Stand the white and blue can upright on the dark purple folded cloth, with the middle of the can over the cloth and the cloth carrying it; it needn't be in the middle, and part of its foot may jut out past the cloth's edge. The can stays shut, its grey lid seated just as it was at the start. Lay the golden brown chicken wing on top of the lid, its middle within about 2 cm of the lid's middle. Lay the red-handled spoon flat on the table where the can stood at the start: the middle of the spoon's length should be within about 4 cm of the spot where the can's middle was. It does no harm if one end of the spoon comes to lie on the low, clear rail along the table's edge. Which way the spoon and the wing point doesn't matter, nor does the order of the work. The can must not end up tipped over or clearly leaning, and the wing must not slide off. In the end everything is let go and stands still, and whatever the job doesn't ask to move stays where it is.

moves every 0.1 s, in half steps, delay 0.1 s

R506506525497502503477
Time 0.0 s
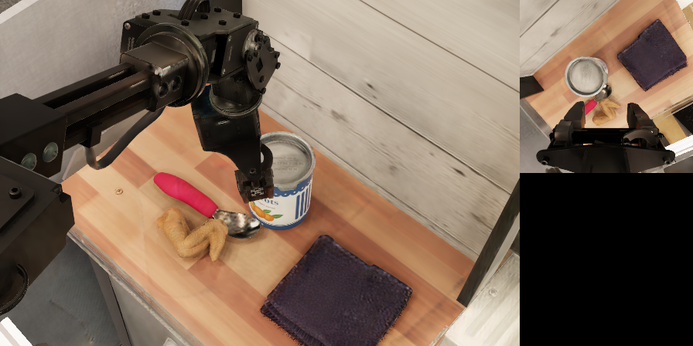C553 R500628348509599511519509402050

R514506556497504505477
R523522585489508510487
R525536601482512516500
R516540581487508513500
R505540549494504506500
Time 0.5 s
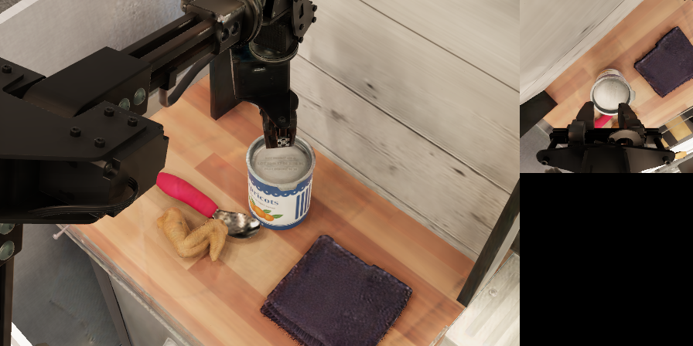C553 R506633364501600500512499401028

R497518524
R495502516
R495496512
R495496510
R495496510
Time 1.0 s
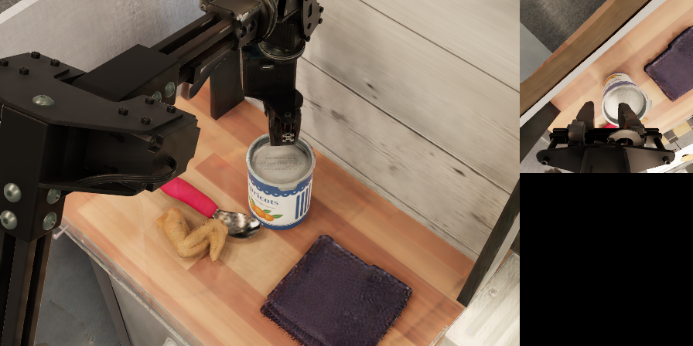C553 R507636365500600497512497401028

R495496510
R496496508
R497498505
hold
hold
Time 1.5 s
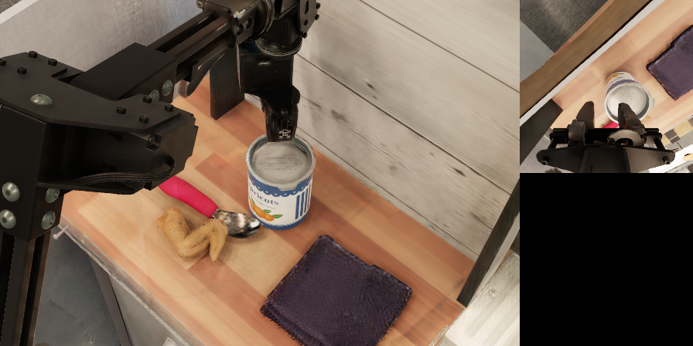C553 R506636366500600498512498401028

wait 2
R507514496
R513528494
R510532492
R506532492
R502526493
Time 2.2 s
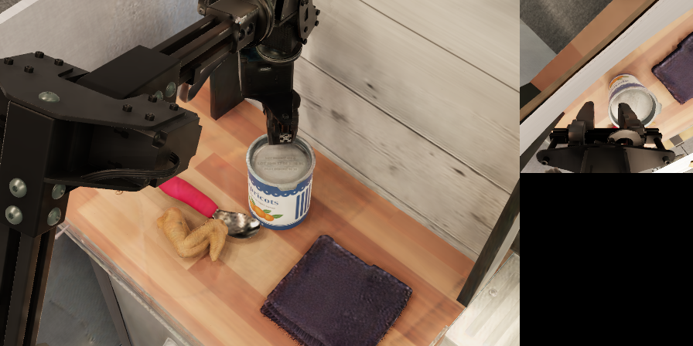C553 R506640367500600500512500401028

R504518494
R504510494500500500472
R503508495500500500472
R504504494498500501486
R502506493498500501494
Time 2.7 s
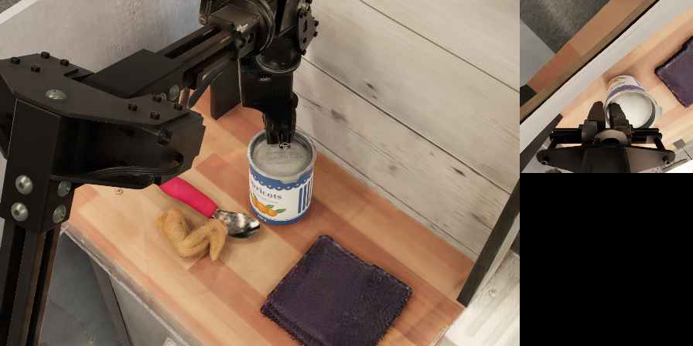C553 R506641367500600500512500401007

R502506493498500501494
R504506492498500501494
R503486495
R501468496
R504446492
R510428491
R511436490
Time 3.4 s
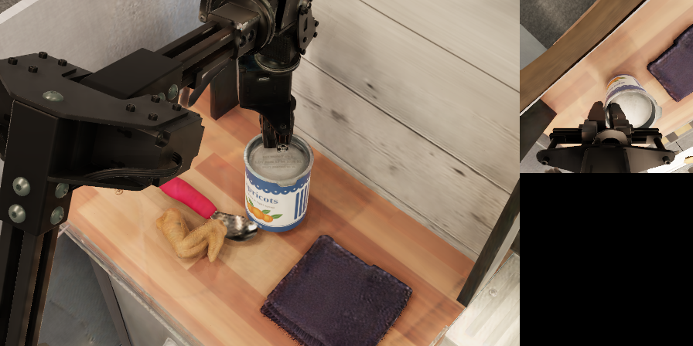C553 R506637364498600495512495401007

R514452491505500496494
R508472493
R506482498
R504486501
R504486501
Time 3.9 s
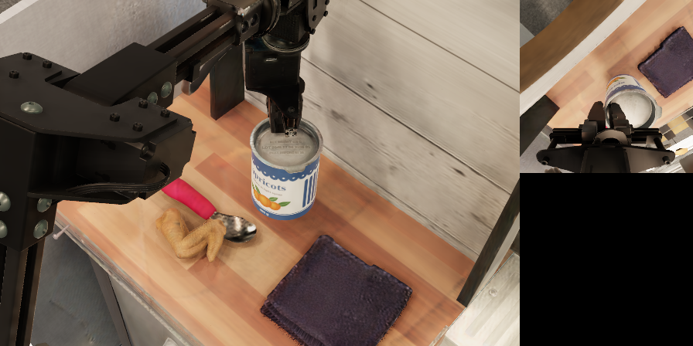C553 R507632363499600497511497401007

R504486501
R504486501
R503488501
R501492502
R503496501
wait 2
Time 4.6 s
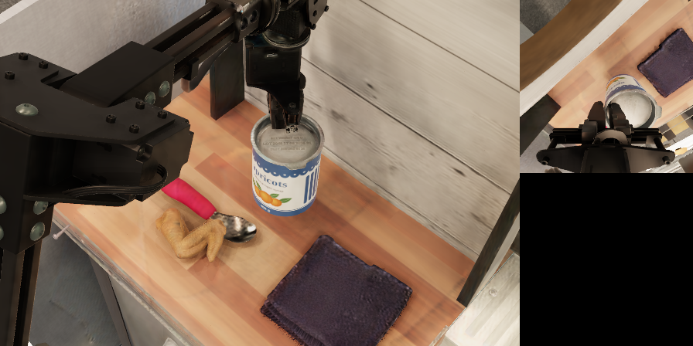C553 R507631363499600498512498401007

hold
R510504478
R522506457
R536512423
R546522403
R546524403
R540522416
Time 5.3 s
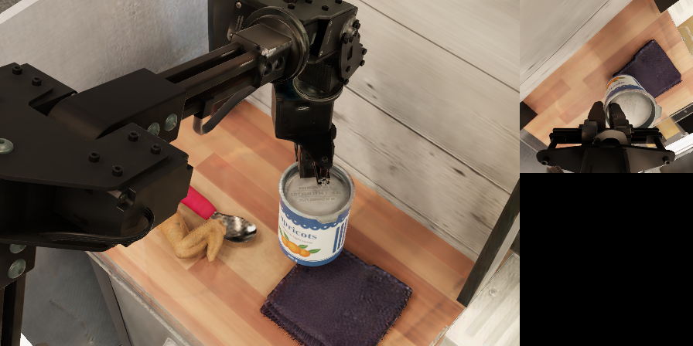C553 R516634347499600498513498401007

R526526443
R514526464
R506522485
R498520494
R497516499501500502518
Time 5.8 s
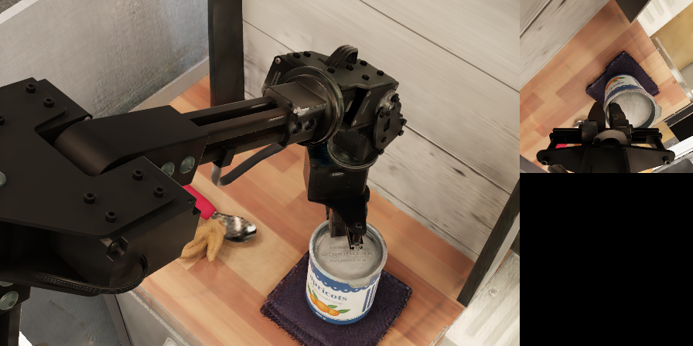C553 R520638339500600499511499401007

R495514497499500503518
R497510497498500501513
R497510497
R497510497
R497510499
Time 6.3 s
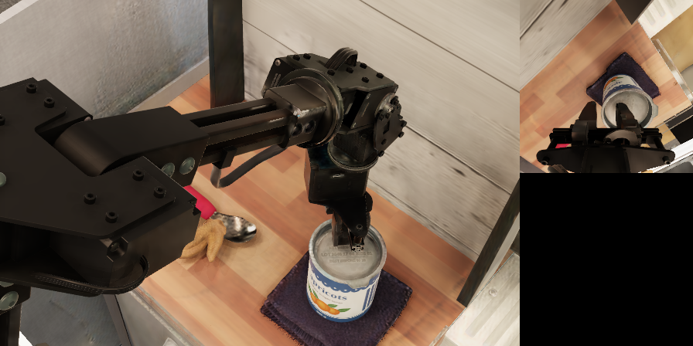C553 R520638339500600500512500401023

R497506499
R497506499
R497506499
R498504501
hold
hold
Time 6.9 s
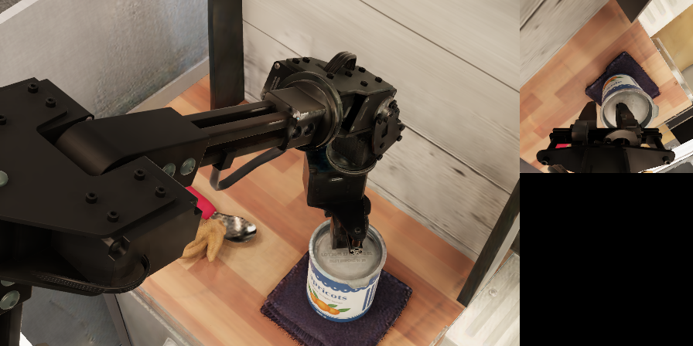C553 R520639339500600499512499401023

hold
R498478501500502500500
R497456503
R464460524502516499514
R436468550505530496514
R403494570503540497509
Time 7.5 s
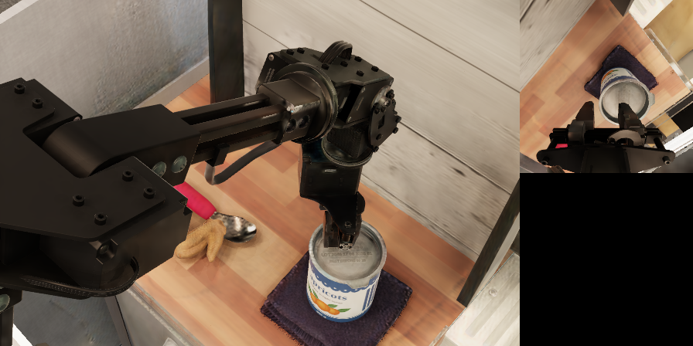C553 R515635341499600498497498400036

R385514580502550499500
R379528579500550500500
R379536579500552500500
R388550570500544500500
R400552566502534499500
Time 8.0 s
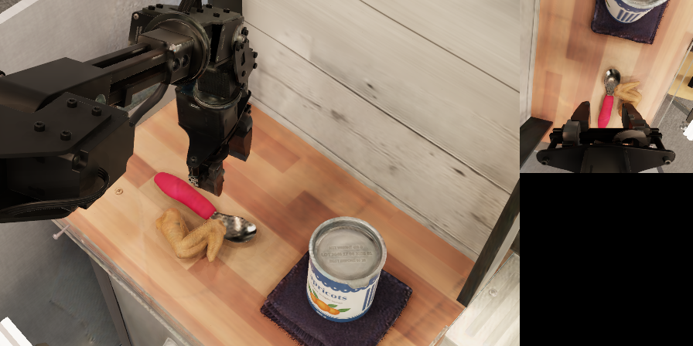C553 R488642359500600499447499415037

R431550541500520500500
R464540520500508500500
R488520508
R496502508
R498496507
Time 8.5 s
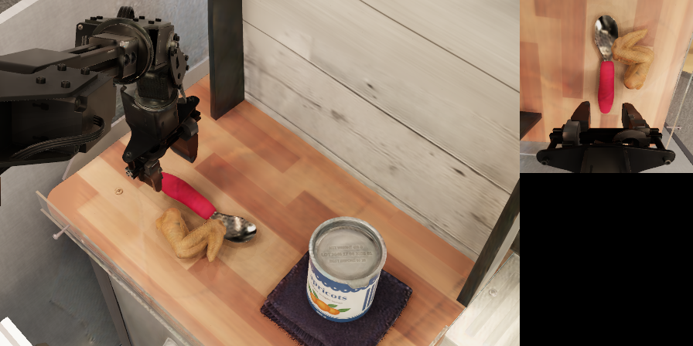C553 R479651364500600498439498421037

R500496506
R499496504
R499494504
R501496504
R501496504
hold
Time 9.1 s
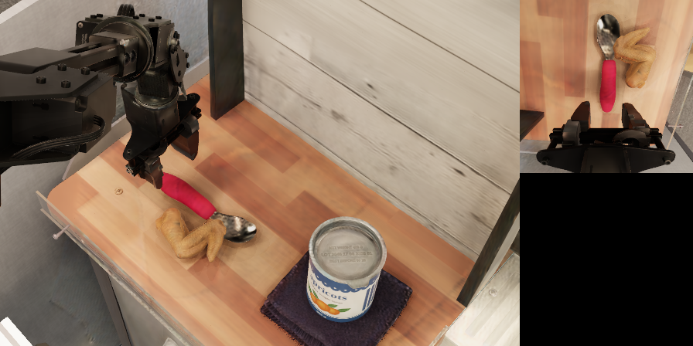C553 R479650364500600498439499421037

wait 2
R503518495
R505538488
R503546489
R498546488
R501534491
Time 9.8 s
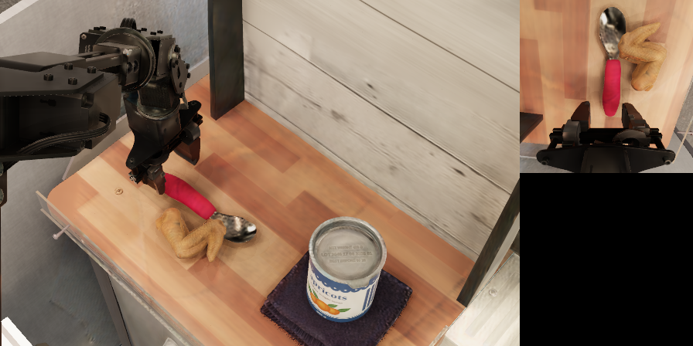C553 R479656365500600501439501421037

R499524492
R500514494496500501463
R499510492496500501463
R500508494498500501477
R500506494498500501479
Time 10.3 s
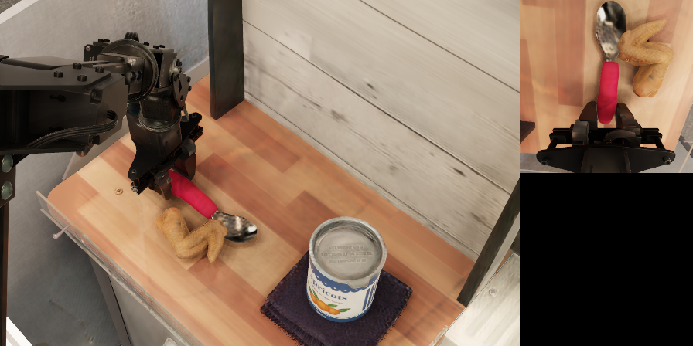C553 R479658365500600501439501421022

R500506494498500501479
R500506494498500501479
R508494504
R514480512
R522456516
R524438515
R519446513
R514454512
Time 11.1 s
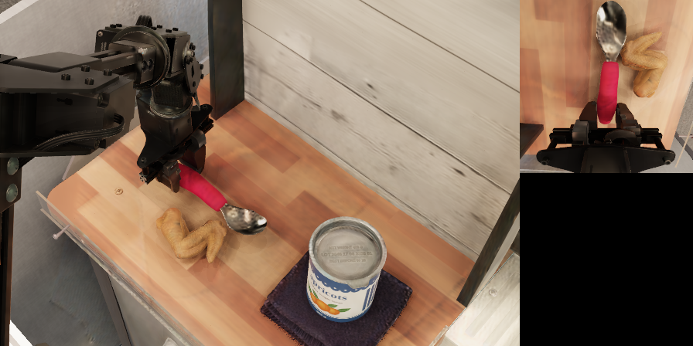C553 R483652366500600497438497422022

R507470508
R504482507
R502486506
R502486506
R502486506
R502486506
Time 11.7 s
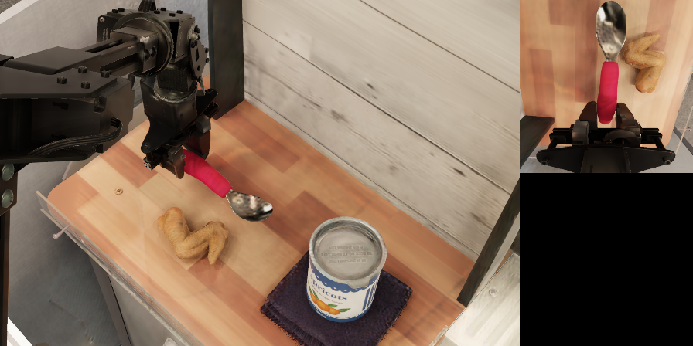C553 R483650366500600498438498422022

R501490504
R503494503
R503496501
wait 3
R519504506500512500490
R539512508500528500490
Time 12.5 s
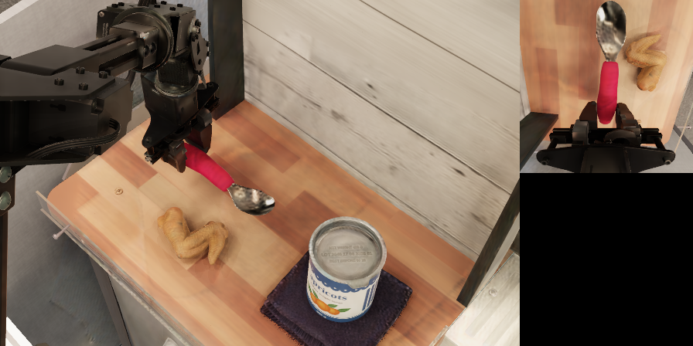C553 R484648367500600500438500422022

R564524511498558501490
R578538508496584501490
R575546505496576501490
R564546504496562501490
R540540502496538501490
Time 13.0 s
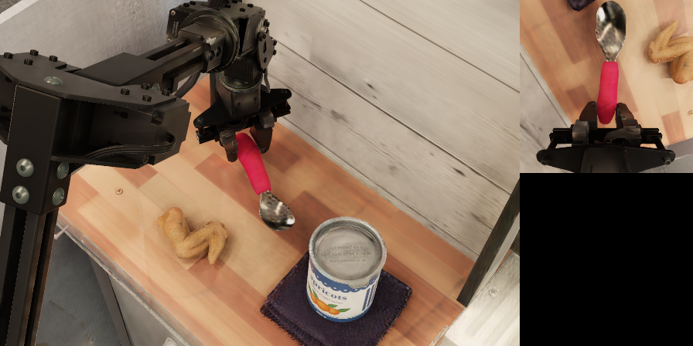C553 R501652371501600501405501470022

R522540497496520501490
R507532496496510501490
R501526497
R501520497498502501514
R499516498498502501514
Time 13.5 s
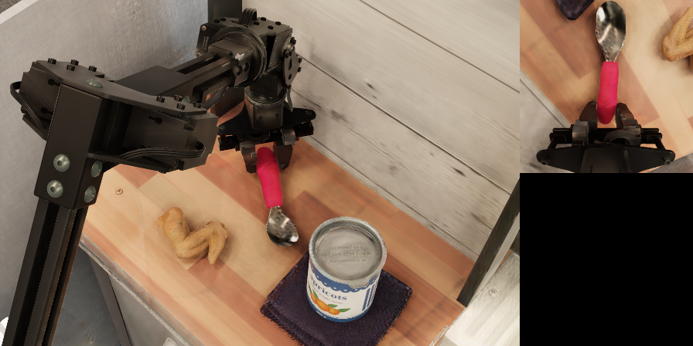C553 R503657371500600499403500477023

R499514498498502501512
R499512498
R499512496
R499512496
R497512497
R497510497
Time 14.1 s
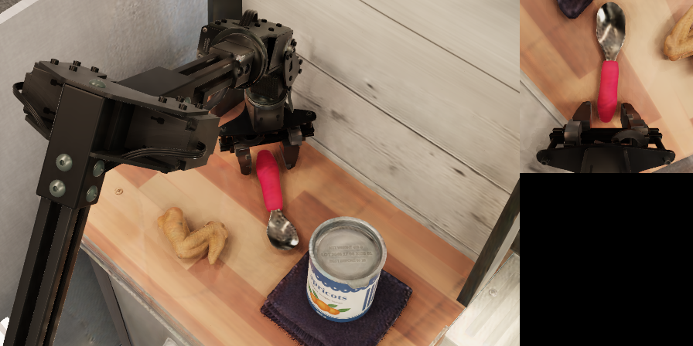C553 R503658371500600499402500478035

R501506497
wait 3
R498482501
R498464501
R479456486502498499506
R459452471502498499506
